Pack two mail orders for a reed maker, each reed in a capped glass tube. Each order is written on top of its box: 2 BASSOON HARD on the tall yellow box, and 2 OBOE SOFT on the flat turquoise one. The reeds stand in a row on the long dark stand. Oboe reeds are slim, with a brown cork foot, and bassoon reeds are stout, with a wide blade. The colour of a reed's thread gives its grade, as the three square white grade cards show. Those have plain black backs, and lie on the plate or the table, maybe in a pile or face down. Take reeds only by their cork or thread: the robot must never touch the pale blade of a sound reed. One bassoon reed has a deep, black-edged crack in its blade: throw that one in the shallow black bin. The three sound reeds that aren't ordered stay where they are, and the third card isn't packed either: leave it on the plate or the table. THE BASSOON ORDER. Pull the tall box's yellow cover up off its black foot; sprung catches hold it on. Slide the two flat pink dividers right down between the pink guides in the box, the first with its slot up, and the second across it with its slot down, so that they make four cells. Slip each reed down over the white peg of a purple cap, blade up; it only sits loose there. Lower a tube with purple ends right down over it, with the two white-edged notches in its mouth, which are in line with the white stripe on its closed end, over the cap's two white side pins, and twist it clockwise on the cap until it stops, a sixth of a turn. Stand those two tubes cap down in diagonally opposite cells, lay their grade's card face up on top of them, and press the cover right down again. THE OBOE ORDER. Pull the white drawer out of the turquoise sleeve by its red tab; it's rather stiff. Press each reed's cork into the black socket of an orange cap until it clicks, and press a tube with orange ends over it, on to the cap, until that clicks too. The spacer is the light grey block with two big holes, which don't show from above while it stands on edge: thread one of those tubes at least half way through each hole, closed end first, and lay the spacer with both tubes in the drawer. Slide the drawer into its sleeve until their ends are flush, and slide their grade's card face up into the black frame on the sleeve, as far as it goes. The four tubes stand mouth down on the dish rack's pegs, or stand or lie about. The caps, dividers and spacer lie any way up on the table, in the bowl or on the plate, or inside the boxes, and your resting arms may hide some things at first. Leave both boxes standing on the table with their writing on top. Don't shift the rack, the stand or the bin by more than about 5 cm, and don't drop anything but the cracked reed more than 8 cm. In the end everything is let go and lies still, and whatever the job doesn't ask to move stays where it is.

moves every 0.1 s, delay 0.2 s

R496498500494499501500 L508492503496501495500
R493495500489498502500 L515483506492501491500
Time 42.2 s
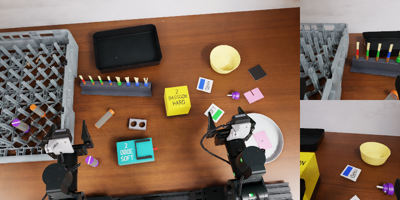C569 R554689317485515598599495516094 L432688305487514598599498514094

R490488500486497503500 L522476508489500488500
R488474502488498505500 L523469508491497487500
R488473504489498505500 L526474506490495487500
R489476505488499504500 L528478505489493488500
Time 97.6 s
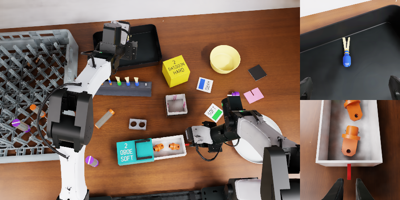C569 R531721296434574491486499599015 L470709390515571569598498481081

L512451468501498497500
L512461467500498497500
L511468463498498497500
L511471464498498498500
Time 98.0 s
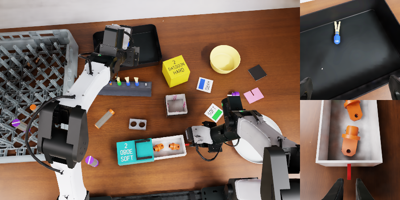C569 R531721296434574491486499599015 L473700377515575564598495482081

L512470464499498497500
L512471462500497497500
L511473461499497498500
L512476461499497498500
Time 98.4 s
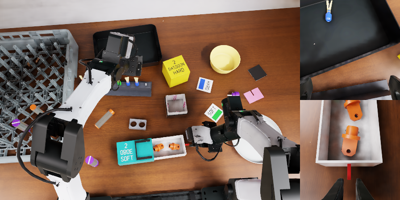C569 R531721296434574491486499599015 L476698364515581557598493484081

L512479461499497498500
L512483459499497499500
L512485460499497499500
L511487460499496499500
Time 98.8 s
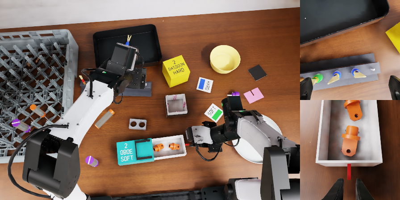C569 R531721296434574491486499599015 L480698349514585551599493485081

L510489460499496499500
L507488473501496499500
L506490474501496499500
L505494470501496500500
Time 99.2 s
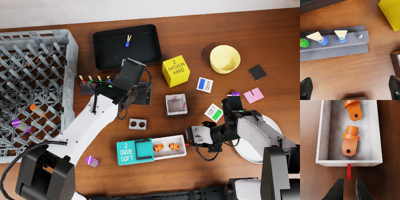C569 R531721296434574491486499599015 L483699336512589545599493487081

L507497462499496501500
L506493474501496500500
L503496476502496500500
L501502473501496501500
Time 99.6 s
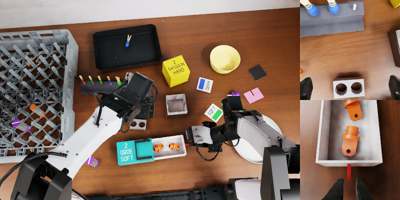C569 R531721296434574491486499599015 L485702325509591540599495489081

L502506468500497502500
L499509475500497502500
L496509483501497501500
L495508490502497500500
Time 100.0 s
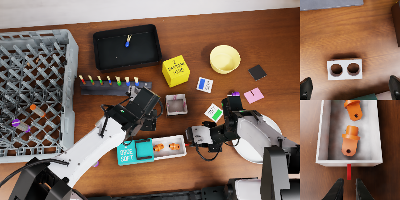C569 R531721296434574491486499599015 L485708315505593536600499490081

L499503495503498499500
L500500499503499499500
L501499503503499498500
L500500504503500499500
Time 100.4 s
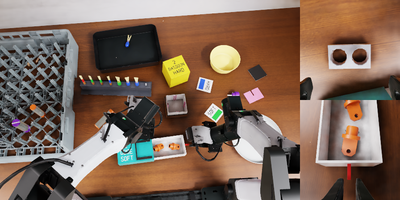C569 R531721296434574491486499599015 L483714311502594533600501492081

L500501504
L500503503
L499505504501500500500
L497506503
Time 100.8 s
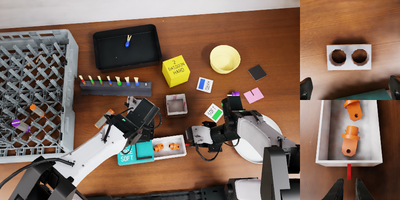C569 R531721296434574491486499599015 L483715311503594534600500492081

L498503504
L499499503
L501497503
L501497503
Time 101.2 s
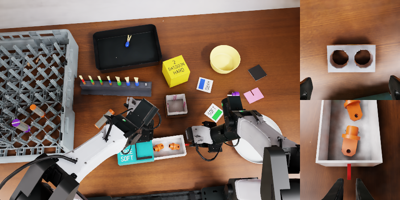C569 R531721296434574491486499599015 L482718311502594533600501493081

L501497503
L501497503
L500497503
L500498502
L500498502
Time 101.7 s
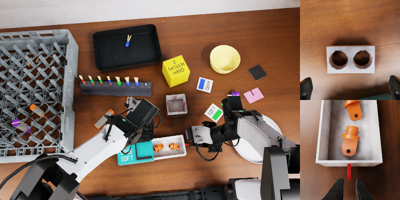C569 R531721296434574491486499599015 L483717311502594534600500493081

L500498501
hold
hold
L500498501
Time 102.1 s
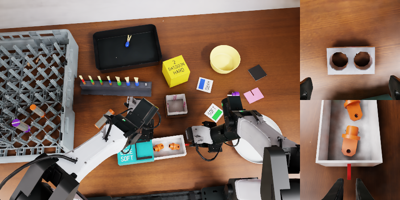C569 R531721296434574491486499599015 L483717312502594534600500492081

L500498501
L500498501
L500498501
hold
hold
L501498500
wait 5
L500503501
L500505502
L499508503
L498512502
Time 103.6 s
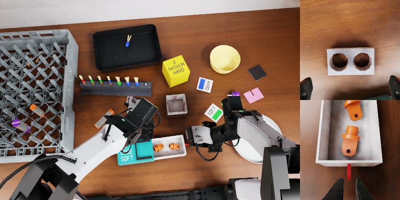C569 R531721296434574491486499599015 L483717313503593536600499492081

L497512501
L496515500497500502500
L496517499497501502500
L497519499497501503500
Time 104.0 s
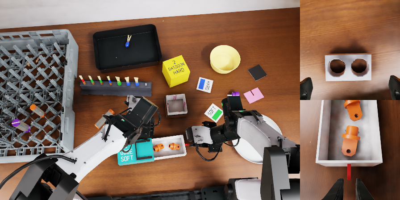C569 R531721296434574491486499599015 L484717314505593538600498493081

L497520499496501503500
L497520499496501503500
L497520499496500502500
L497520499496500502500
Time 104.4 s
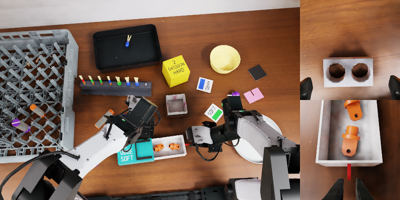C569 R531721296434574491486499599015 L484720315505592538600498492081

L497519499496500502500
L497519499496501502500
L497519499496501502500
L497520498496501502500
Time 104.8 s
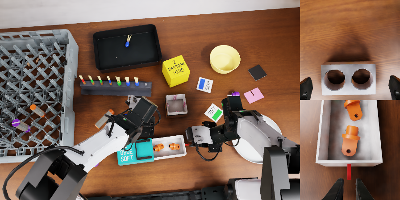C569 R531721296434574491486499599015 L484722316505592538600498493081

L497519497496501502500
L497516496496501502500
L497513496496500502500
L497512496496500502500
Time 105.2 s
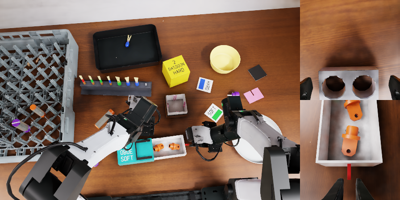C569 R531721296434574491486499599015 L484724317504592538600499492081

L497512496496500502500
L498509497497500501500
L499505498
L500503498
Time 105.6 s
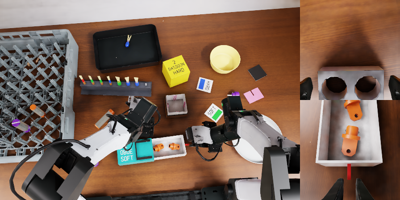C569 R531721296434574491486499599015 L483727316503593536600500492081

L501502498
L501501499
hold
hold
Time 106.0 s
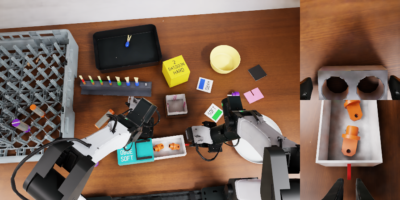C569 R531721296434574491486499599015 L483727316503594535600500492081

L501500500500500500460
L500500500500500500460
L500500500500500500460
L500499500500500500460
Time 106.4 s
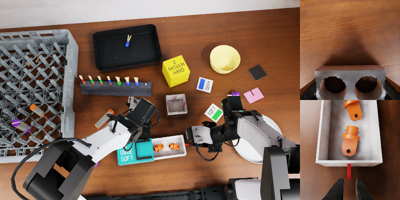C569 R531721296434574491486499599015 L483727316503594535600500492062

L500499500500500500460
hold
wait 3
R498488504499501500517 L503482503502500499490
R496477508498503500517 L505465506503500497490
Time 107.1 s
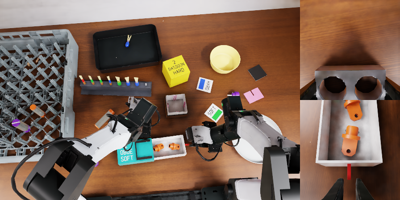C569 R531721296434574491486499599015 L483727316503594535600500492062

R494465517499505500508 L506460507508505494490
R492458522500506500500 L510459512514510489490
R490456522499507500500 L511467513516514489490
R489456521498508501500 L507479508514517492490
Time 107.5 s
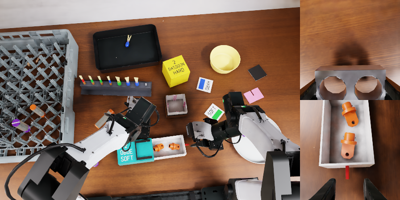C569 R531712299434574490490505599031 L484719317508592539599496489062

R487456522497509501500 L509485508514518493490
R485457522496509501500 L510484510515519494490
R483458523495510501500 L512481511517519495490
R482460524494510501500 L512480512518519496490
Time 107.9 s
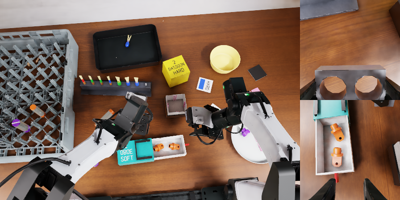C569 R528700305434575492498508600031 L486715321522583551596491473062

R480464526491511501500 L512479512519519497490
R479469527490512501500 L512478513520519497490
R477473529489513501500 L511477512520518498490
R476475530489513501500 L511477512520517499490
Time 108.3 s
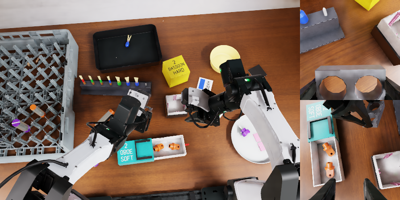C569 R523688315433574495508513599031 L489710327536569562589493455062

R482483521491510501500 L508484506514513501490
R482485522492510501500 L507486506514512502490
R480484526492511501500 L507486508517512501490
R482487522494508501500 L506490506513510501490
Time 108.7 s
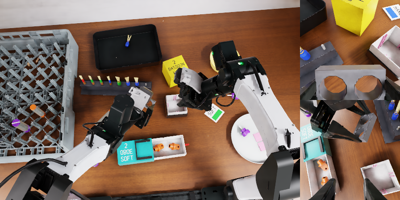C569 R518682323432574497519521596031 L492704331546556569582502444062

R481489523494509501500 L505496504512510503490
R478489527494510501500 L506493506516511503490
R475493530492511501500 L506490509520511504490
R475498530491512501500 L505493507520512506490
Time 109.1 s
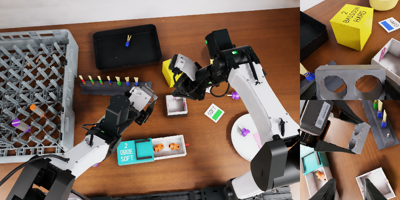C569 R512678331432573499528528592031 L493699336552542574577513438062

R483501520493509500500 L504499502512509506490
R485507512492507499500 L503501500511508506490
R487511508492506499500 L503498501513508505490
R486514507492505499500 L502499502513507504490
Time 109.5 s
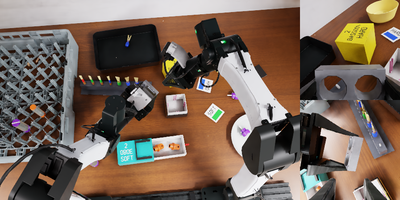C569 R507679338431573499537536586031 L494696338557531576571528435062

R489511505495504499500 L501502499508506504490
R490508503497502499500 L502503497507505504490
R491507500498501499500 L501501497507504503490
R491510499497501498500 L501503497507504503490
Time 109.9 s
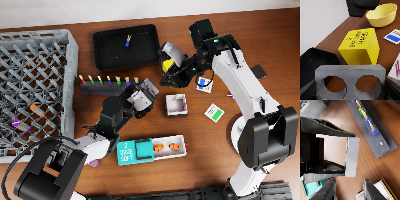C569 R505683340432573497541542581031 L494695340560524576567538436062

R492512498497500498500 L500504498506504503490
R492514498497500498500 L500503498506504503490
R493515497497500498500 L500502498506504503490
R493515496496500498500 L501502497505503502490
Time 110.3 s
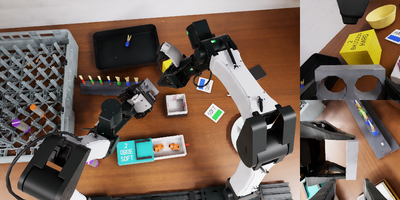C569 R504685340432574496542543580031 L494696340561520576564544437062

R494514495496499498500 L501502497503503502490
R495512496497499499500 L501502497
R496510496 L501501498
R496508496 L501501498
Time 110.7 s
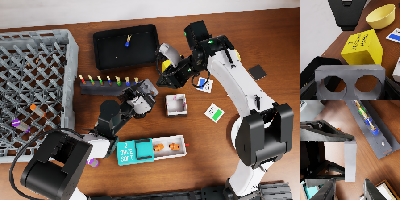C569 R503686340433574495543544579031 L494696339563518576562548438062

R496508496 L501501498
R496507496
R496506497
R498505498
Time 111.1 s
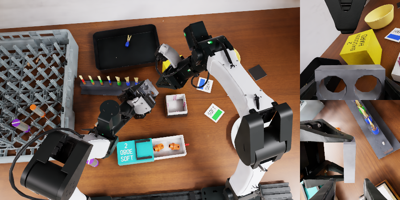C569 R503687339433574494543544579031 L495696339563518575561549437062

R499503499
hold
hold
hold
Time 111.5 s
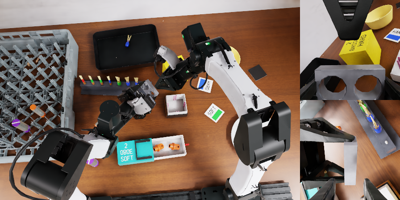C569 R502688339433574493542545579031 L495696339564518575561549437062

R495502500501501500500
R490504499503502501500
R490508497501502500500
R494506496
R496502499
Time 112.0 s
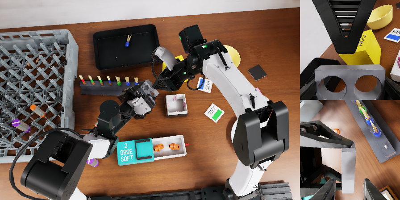C569 R499692338433574495542544579031 L495696339564518575561549437062

R497502500500501500500
R498502499
R497503500
R496505500
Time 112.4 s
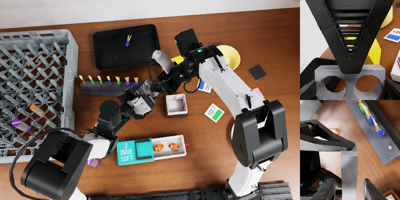C569 R498693338433574495543544579031 L495696339564518575561549437062

R495506500
R497505499
R499502499
hold
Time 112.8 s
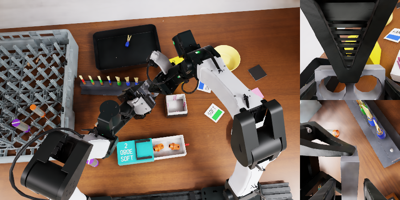C569 R496695338433574495543544579031 L495696339564518575561549437062

hold
R500500500500501499469
R500500500500501499469
R500499500500500500485
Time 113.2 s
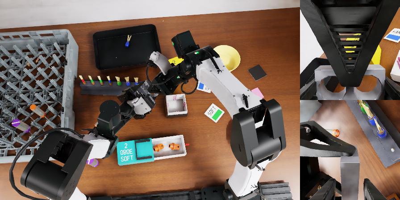C569 R496695338433574495544544578015 L495696339564518575561549437062

R500499500500500500485
R500500500500500500485
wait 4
L500500500500499500514
L500500500500499500512
L500500501500499500510
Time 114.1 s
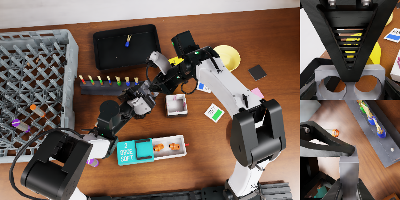C569 R496695338433574495544544578015 L495696339564518575561549437063

hold
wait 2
L495494494501500499500
L490489487502501499500
L485488481
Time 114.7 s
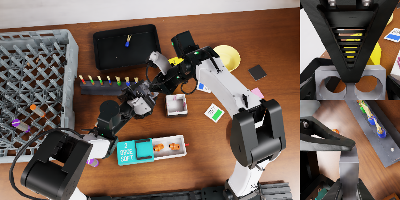C569 R496695338433574495544544578015 L494697339563518575561549437074

L482484481503501499500
R502489499501501497490 L482485481502501499500
R504480497501502495490 L482485481502501499500
R500487495501502490490 L475479489503498499500
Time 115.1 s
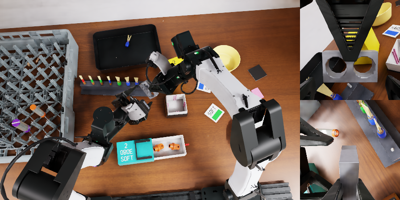C569 R496695338434575495544544578015 L488696333562519576562548438074

R492494496502501487490 L468475497504495499500
R490499496501501487490 L470475501504495499500
R491504496501502486490 L471475503504494499500
R493509497501503485490 L470475505504493499500
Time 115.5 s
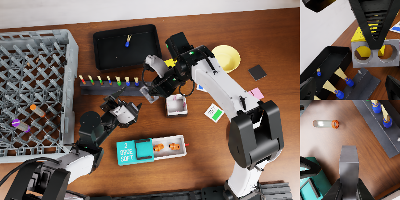C569 R495696333443582492549542577015 L478690331556517581567548444074

R493510496501503484490 L467473506504492499500
R491510495502503484490 L465474505504491499500
R491510495503503484490 L463473504504490499500
R492509496503503484490 L466474504503491499500
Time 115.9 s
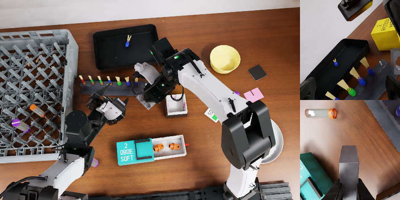C569 R492701329457590490555535576015 L466686333546518587573548452074

R493509497504503484490 L465473502503490499500
R493509498506503484490 L463471502504490500500
R493509497507503485490 L463467502506489500500
R493509497507503485490 L462469500506489500500
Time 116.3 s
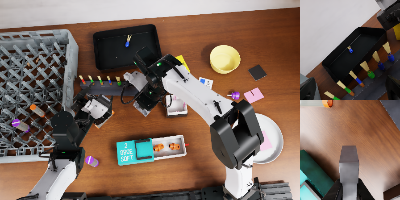C569 R488706324472596490559525576015 L453684333533520592579547461074

R493510497508503484490 L460473496505488500500
R494510498508502485490 L461475495504488500500
R496513500508502487490 L466479493504489501500
R499513502507502490490 L472482493503491501500
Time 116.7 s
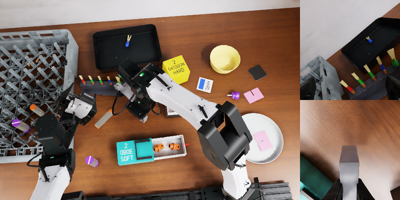C569 R485711319488599494562513578015 L439681331518520596584548474074

R501512504506502491490 L476485493503492501500
R502510503505502493490 L482488494503494501500
R502511504504502495490 L489489496503497501500
R501511504503501497490 L495492497
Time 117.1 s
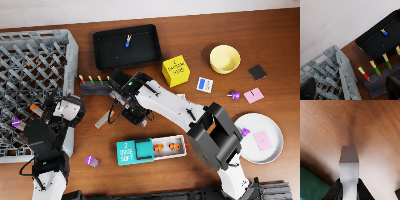C569 R485716317497600497563504578015 L431678329508519598586548483074

R503512503502501497490 L498494498
R504511501501501497490 L500493498
R503510501501500497490 L500493498
R502510502502500498490 L500493499
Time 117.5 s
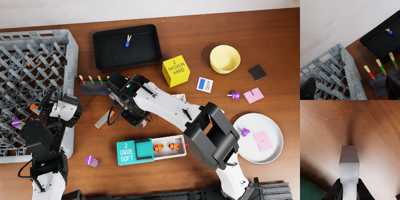C569 R485718318498600498564502577015 L430678329507519598586548485074

R502511502 L500494499
R504512501501500497490 L501496500
R504509501501500497490 L501496500
R503506501 L501497500
